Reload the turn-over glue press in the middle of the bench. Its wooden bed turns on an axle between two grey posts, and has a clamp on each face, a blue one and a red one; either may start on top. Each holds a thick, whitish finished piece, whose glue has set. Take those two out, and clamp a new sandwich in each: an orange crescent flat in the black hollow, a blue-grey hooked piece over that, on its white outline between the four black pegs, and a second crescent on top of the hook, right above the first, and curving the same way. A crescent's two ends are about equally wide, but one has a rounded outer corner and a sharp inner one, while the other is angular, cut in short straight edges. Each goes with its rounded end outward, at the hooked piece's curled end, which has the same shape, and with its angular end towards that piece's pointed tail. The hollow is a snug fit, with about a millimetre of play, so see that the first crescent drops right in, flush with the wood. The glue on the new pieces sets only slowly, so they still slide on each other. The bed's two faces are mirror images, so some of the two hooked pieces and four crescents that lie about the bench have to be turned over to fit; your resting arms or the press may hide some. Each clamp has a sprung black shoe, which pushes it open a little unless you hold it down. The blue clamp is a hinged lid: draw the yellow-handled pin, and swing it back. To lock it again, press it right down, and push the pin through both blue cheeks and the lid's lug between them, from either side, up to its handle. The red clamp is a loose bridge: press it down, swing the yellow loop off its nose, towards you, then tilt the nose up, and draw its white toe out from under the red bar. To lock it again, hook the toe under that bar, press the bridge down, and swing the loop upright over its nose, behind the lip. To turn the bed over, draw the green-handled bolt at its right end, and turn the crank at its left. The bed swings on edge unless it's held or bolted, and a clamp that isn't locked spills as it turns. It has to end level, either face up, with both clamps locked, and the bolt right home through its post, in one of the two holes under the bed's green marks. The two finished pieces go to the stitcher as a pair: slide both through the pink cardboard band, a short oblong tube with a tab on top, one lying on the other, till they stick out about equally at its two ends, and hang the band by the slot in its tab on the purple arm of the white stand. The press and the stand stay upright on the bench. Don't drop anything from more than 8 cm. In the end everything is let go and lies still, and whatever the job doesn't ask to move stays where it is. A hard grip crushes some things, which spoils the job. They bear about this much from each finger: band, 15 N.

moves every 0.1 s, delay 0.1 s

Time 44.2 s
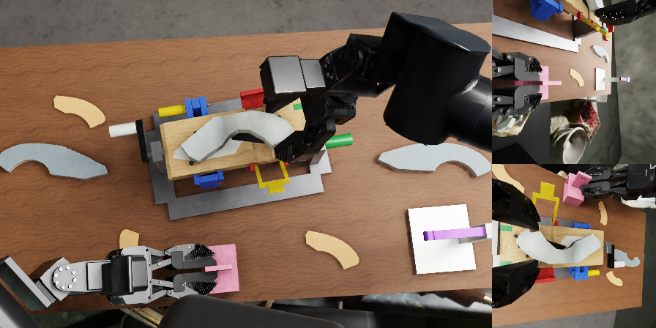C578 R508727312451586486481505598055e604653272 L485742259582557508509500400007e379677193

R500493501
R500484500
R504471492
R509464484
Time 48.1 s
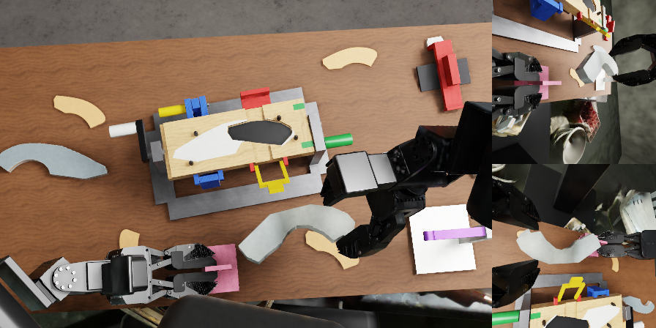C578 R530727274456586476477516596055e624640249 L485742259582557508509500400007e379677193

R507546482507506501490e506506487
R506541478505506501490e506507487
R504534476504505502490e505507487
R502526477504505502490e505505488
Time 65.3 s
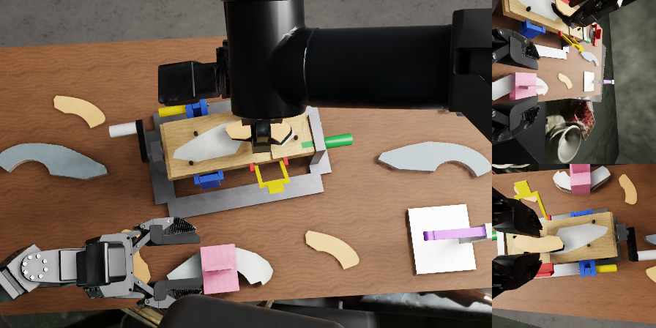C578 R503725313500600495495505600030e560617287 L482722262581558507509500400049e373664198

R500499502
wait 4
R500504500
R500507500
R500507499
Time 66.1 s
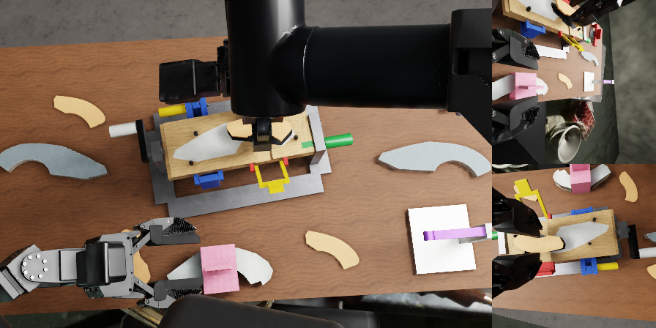C578 R503725314500600496495504600030e559617287 L482722262581558507509500400050e373664198

R500507500
R500508500e504513503
R501508499e505514504
R500506497
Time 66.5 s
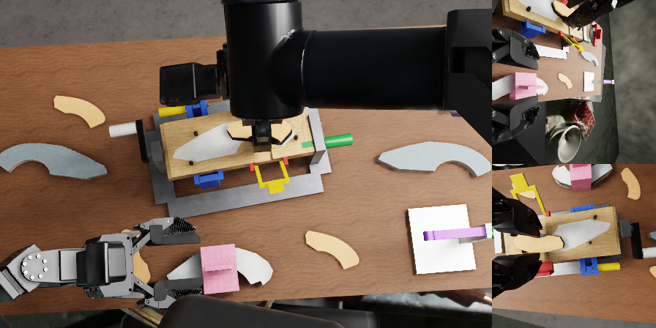C578 R504728314501600496495504600030e559620287 L482722262581558507509500400050e373664198

R499505499
R500503500
R500502500
hold
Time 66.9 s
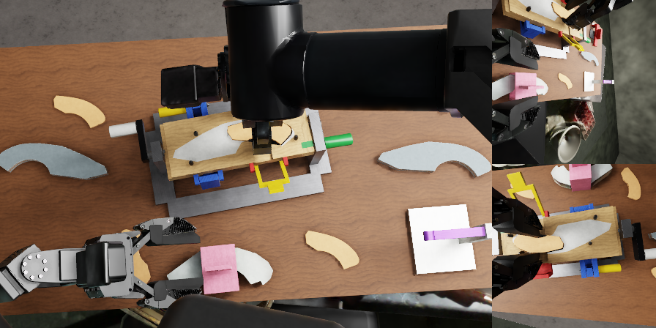C578 R504729313500600496495504600030e560622288 L482722262581558507509500400050e373664198

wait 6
R500500500500501500514
R500500500500501500510
R500500500500500500506
hold
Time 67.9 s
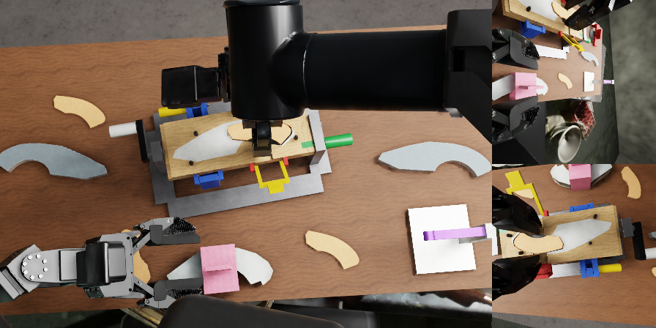C578 R504730313500600496496504600037e560622288 L482722262581558507509500400050e373664198

hold
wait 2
R501491500
R501483499
R505469501500500500511
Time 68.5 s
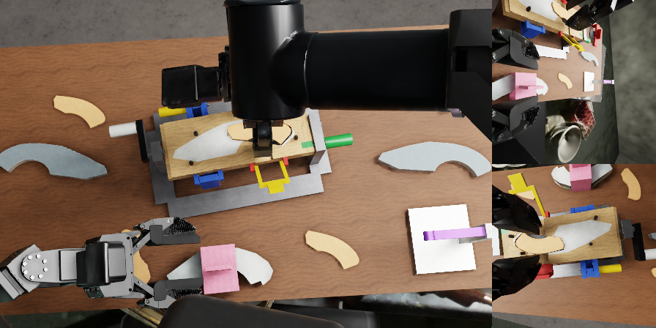C578 R504728313501600496496505600038e561620287 L482722262581558507509500400050e373664198

R509461500500500500511
R506474503502500501509e511487495
R501491501e505499499
hold
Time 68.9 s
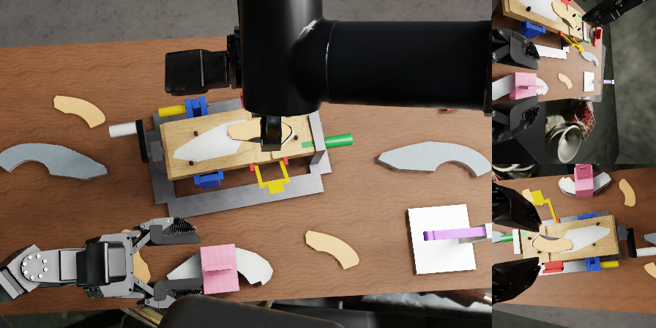C578 R506716313500600496496504600048e564614285 L482722262581558507509500400050e373664198

hold
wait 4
R508502506501501499500e503500500
R530505519503503498500e517499497
R561511532505506497500e536498493
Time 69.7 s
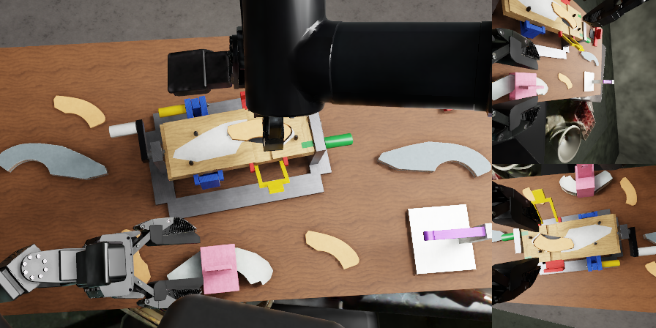C578 R509717315500600498496502600048e568615285 L482722262581558507509500400050e373664198

R589516536506509497500e552498486
R608521527505509496500e562501479
R617527512503509496500e566505471
R612534489499508498500e565509464
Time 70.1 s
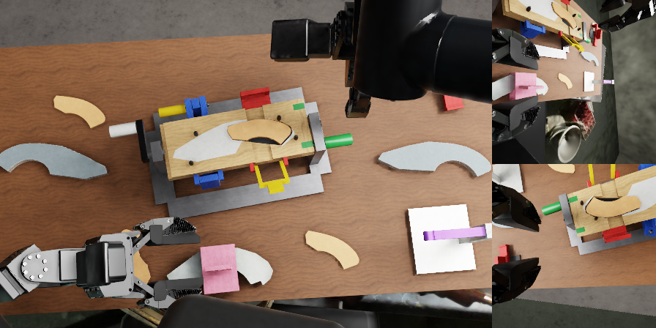C578 R546724329505600507507493599048e588615278 L482722262581558507509500400050e373664198

R599539469497507501500e561514459
R578541455496505503500e553517458
R555539451495504504500e541518462
R533531457495502504500e528516470
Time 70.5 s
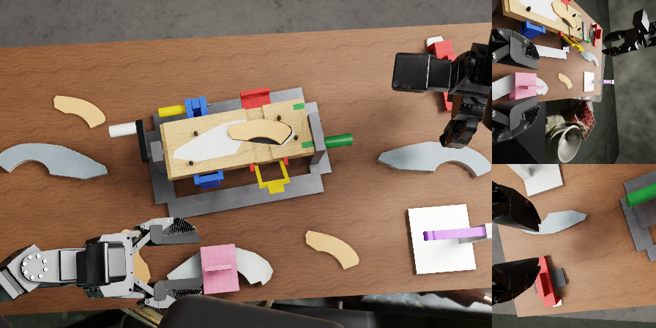C578 R583739318503600504516496599048e611621263 L482722262581558507509500400050e373664198

R516519472497501503500e516510481
R505507488e506503493
hold
hold
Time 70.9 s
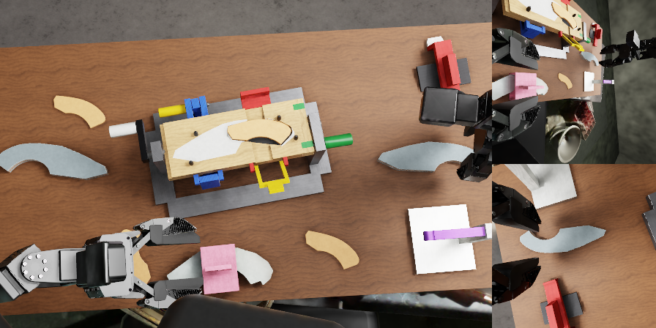C578 R590746308500600500518500598048e618625256 L482722262581558507509500400050e373664198

hold
hold
R499510501500500500496
R499521501
R500523499
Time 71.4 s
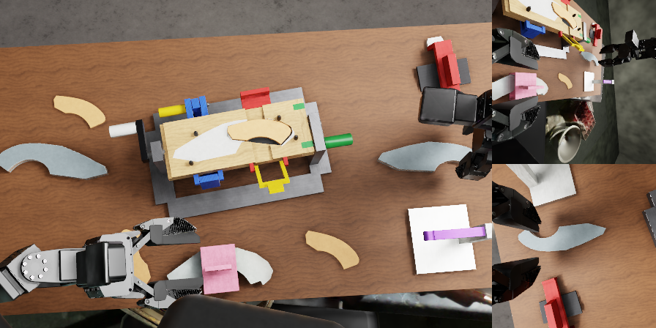C578 R590749309500600501517499598047e618625257 L482722262581558507509500400050e373664198

R500520499
R499513500
R499508500
R499503501500500500471
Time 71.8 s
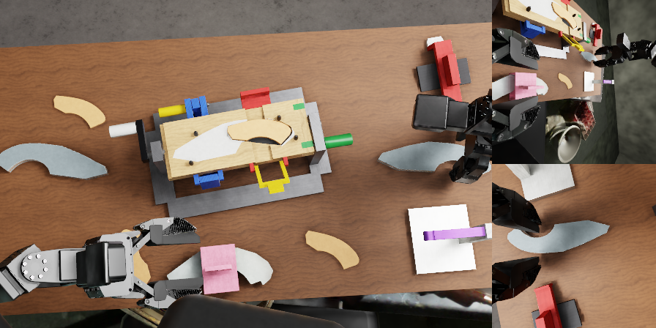C578 R590755309500600500517500598045e616629260 L482722262581558507509500400050e373664198

R500501500499500500472
R500500500499500500478
R500500500500500500488
R499500500500500500489
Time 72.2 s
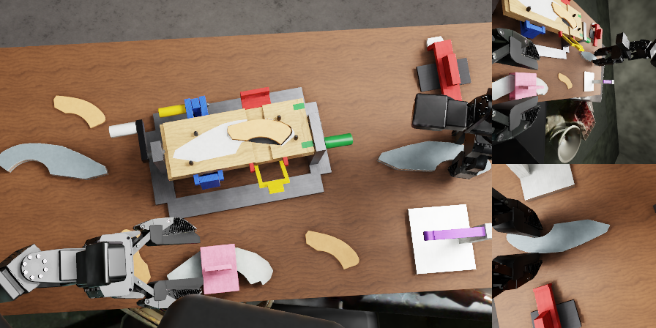C578 R590756309500600500517500598029e616629260 L482722262581558507509500400050e373664198

R499500500500500500489
R500491500
R500481500
R500463501
R500451500
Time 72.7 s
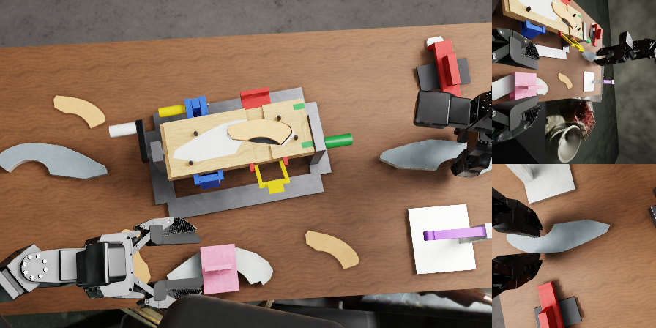C578 R590750309500600499517501598029e617626258 L482722262581558507509500400050e373664198

R499445503
R499444502
R499443502
R499443502
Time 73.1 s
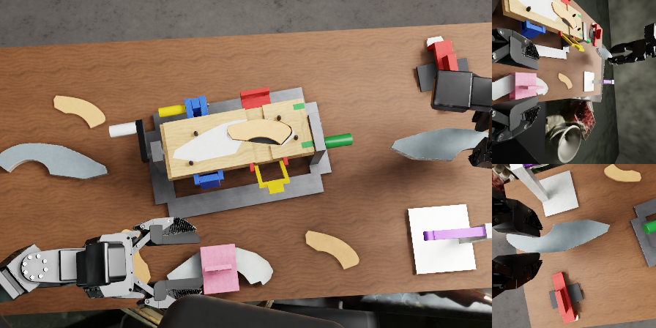C578 R590729309500600499517501598029e620618249 L482722262581558507509500400050e373664198

R500444503
R501444503e506493479
R501466502e506500487
R497489502
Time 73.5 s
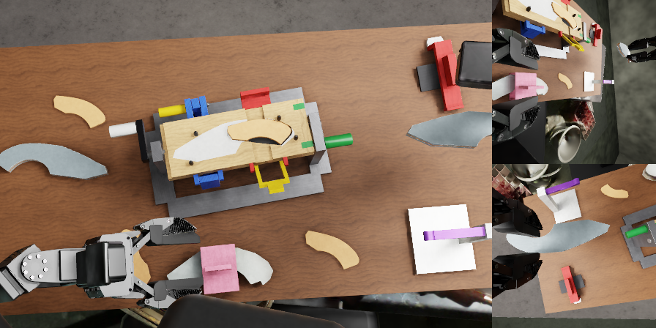C578 R590707309500600499517500598029e622613241 L482722262581558507509500400050e373664198

hold
hold
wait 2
R500499502e499499502
R501495509501501497490e493493509
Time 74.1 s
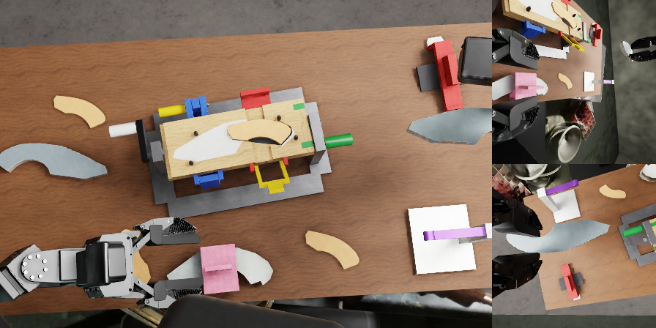C578 R589706309500600500517500598029e622612241 L482722262581558507509500400050e373664198

R499491520502501494490e484485520
R491488530504499492490e475480530
R478490537504498491490e466481540
R460495539504496492490e457486549
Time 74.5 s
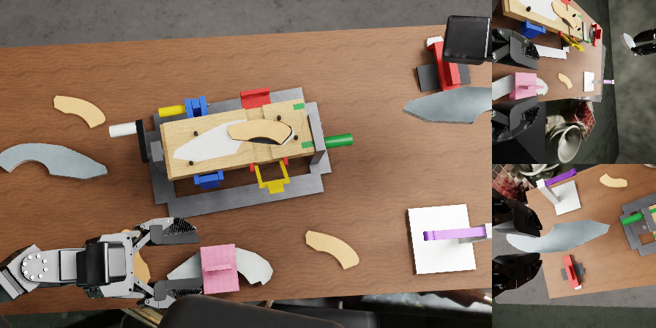C578 R587702318509600504518495598029e614607250 L482722262581558507509500400050e373664198

R438504536503493494490e449495553
R417515527501490497490e443506555
R399525514499489501490e439517553
R390533498496489504490e438526547
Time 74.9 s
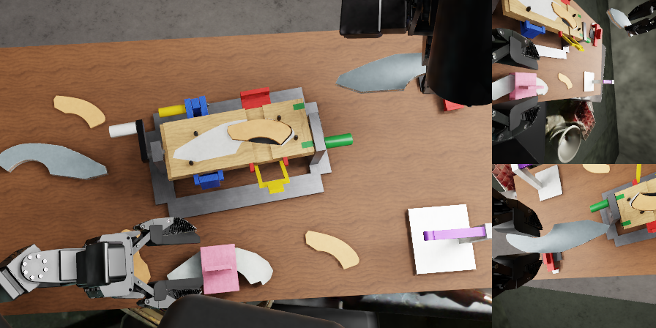C578 R559705330515599508507491599029e593606270 L482722262581558507509500400050e373664198

R388535482494489507490e440532539
R395533469493490508490e446534529
R411527463493492508490e454532520
R432520466493495507490e466526513
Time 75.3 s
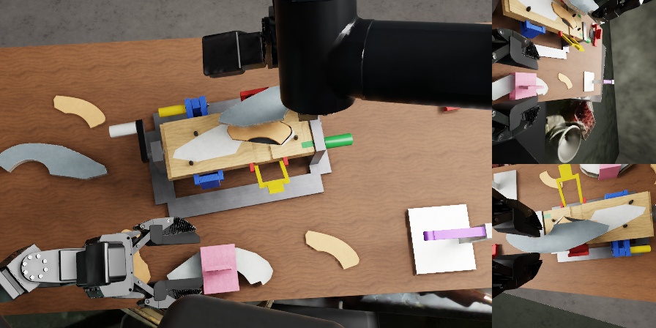C578 R516718322506600501493499600029e570617285 L482722262581558507509500400050e373664198

R460511479496497504490e479516507
R484504493e491507502
R497501499
hold
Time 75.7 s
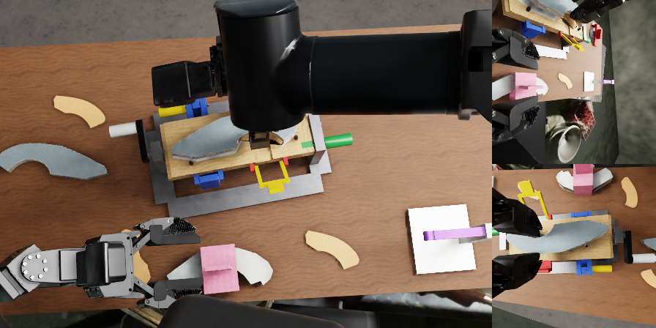C578 R502722314501600496489504599029e562623288 L482722262581558507509500400050e373664198

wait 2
R500504500
R500508500
R500510499501501500490
R500510500
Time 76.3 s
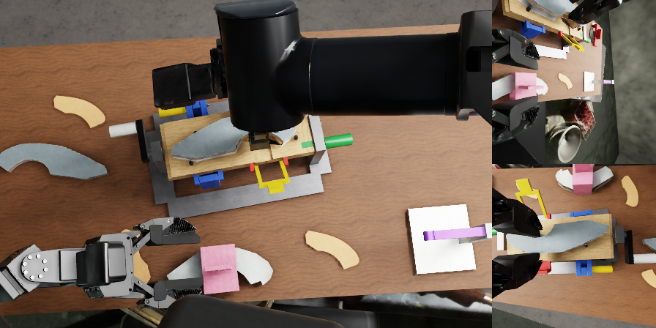C578 R502724314500600497489503599029e562625288 L482722262581558507509500400050e373664198

R499508498501500500490
R499506499
R500503499500500500514
R500501500500500500510
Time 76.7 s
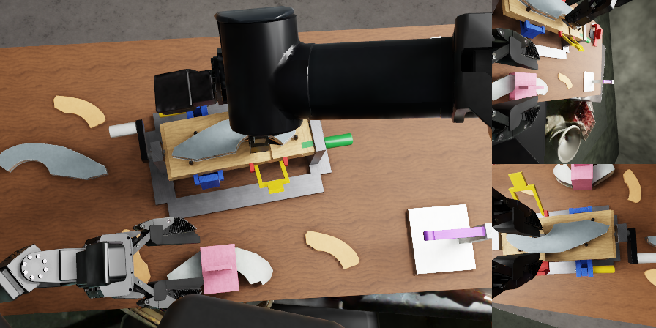C578 R502727314500600499490501599030e562627289 L482722262581558507509500400050e373664198

R500500500500500500507
hold
hold
hold
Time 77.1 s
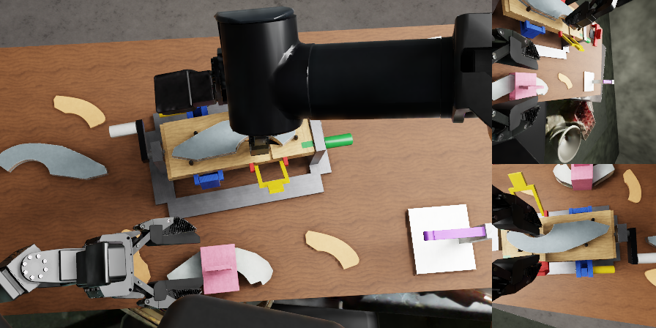C578 R502727314500600499490501599037e562627289 L482722262581558507509500400050e373664198

hold
R500493500
R500486500
R499474501501500501506
R500466501501500501506
R500461501500500500510
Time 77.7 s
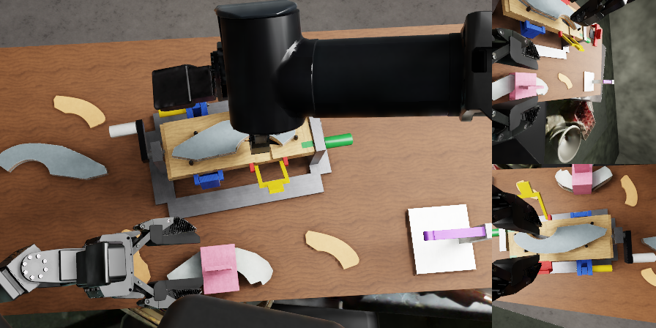C578 R502720313500600498490502599040e563623288 L482722262581558507509500400050e373664198

R499459501500500500508e499468490
R499475502501500500505e499478493
R500491504
hold
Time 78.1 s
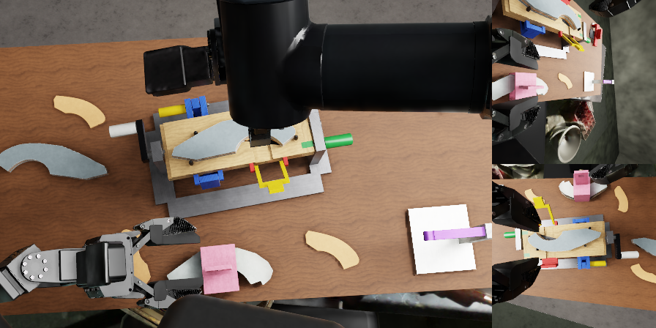C578 R501708314500600499490501599048e563614285 L482722262581558507509500400050e373664198

hold
hold
L495505502500500501500e499498501
L480516506499500506500e496491505
L459531511498500513500e493482511
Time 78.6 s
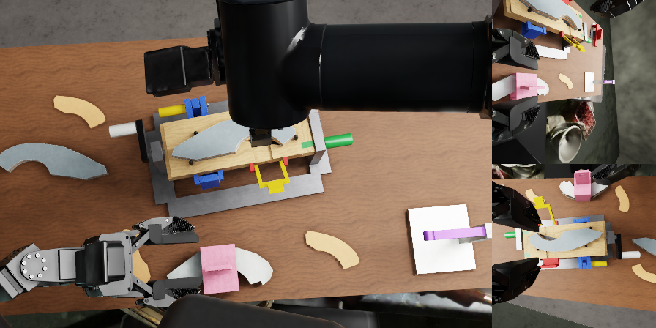C578 R502708314500600499490501599048e563613285 L480724262580559507509500400050e372662199

L439542518498501518500e491473518
L422546524498503522500e491468526
L410542531498504526500e493465534
L406534538499506527500e497464542
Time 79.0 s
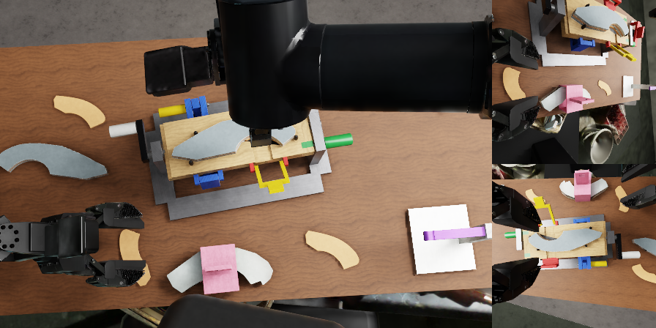C578 R502708314500600499490501599048e563613285 L454740270562579503506499400050e369652207

L408523547500508527500e502466549
L419514555501509525500e508472555
L435504564502511523500e514479558
L455498568502512520500e520487560
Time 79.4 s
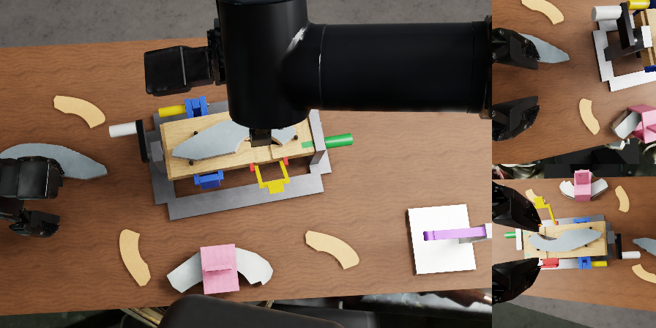C578 R502708314500600499490501599048e563613285 L417749291528596498494499400050e371639227

L477496569503512516500e525495558
L496496565503511513500e528502553
L510497558502510509500e530508547
L520499549501509506500e529511540
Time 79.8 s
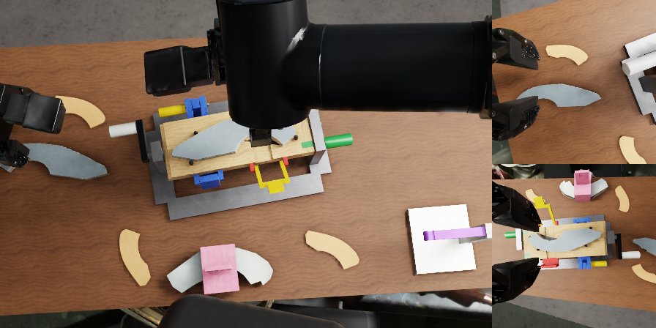C578 R502708314500600499490501599048e563613285 L409747318505600499478500402050e380637250

L523501538501507504500e526512531
L521502526501505502500e520510521
L513502514e512507512
L505502505e505503505
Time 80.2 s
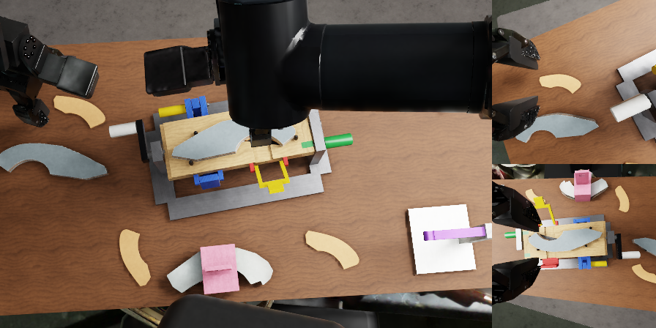C578 R502708314500600499490501599048e563613285 L416746332500600500470500405050e390641262

hold
hold
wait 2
L500507499500500500496
L500513499
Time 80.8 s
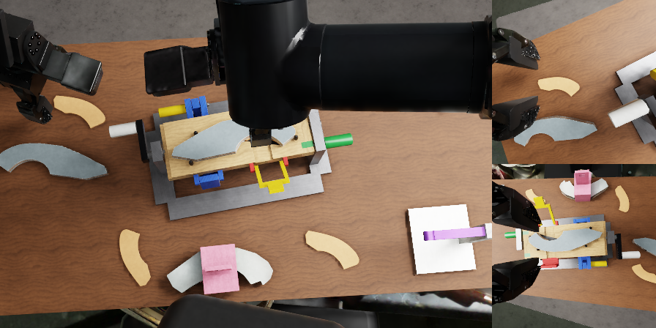C578 R502708314500600499490501599048e563613285 L417747333500600500469500405049e391641263

L499515498
L499515498
L499515498
L499511498
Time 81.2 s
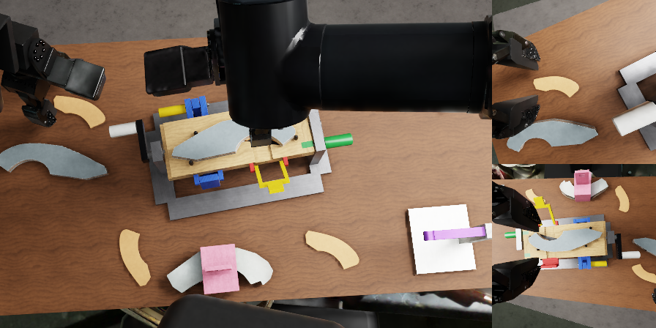C578 R502708314500600499490501599048e563613285 L417753333500600500470500405047e392644263

L498511499
L499513500
L499511499
L499507499
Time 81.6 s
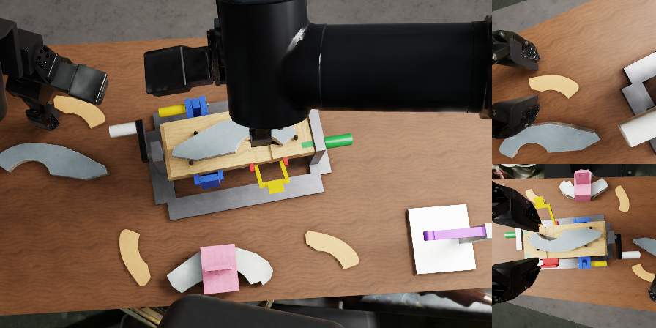C578 R502708314500600499490501599048e563613285 L417757332500600500470500405046e393646264

L499503500500499500475
L500502500500500500475
L500501500500500500481
L500500501500500500492
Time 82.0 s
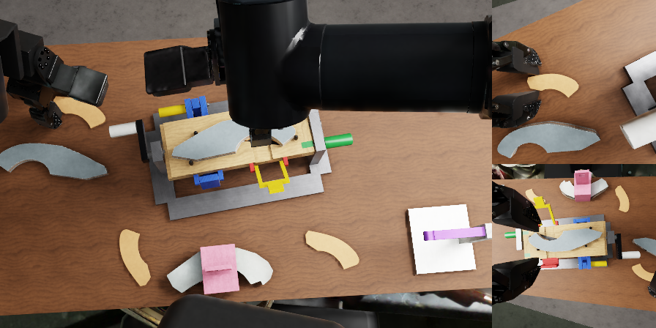C578 R502708314500600499490501599048e563613285 L417758332500600500470500405029e393647264

L500500500500500500494
L500500500501500500494
L500500500501500500494
L500491500500500500505
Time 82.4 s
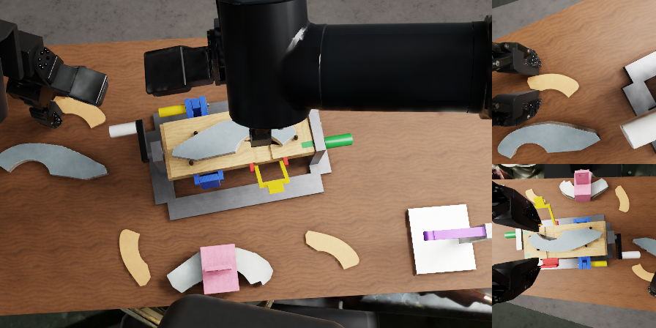C578 R502708314500600499490501599048e563613285 L417758332500600500470500405027e393646264

L500482500
L499467502
L499456502
L500449503
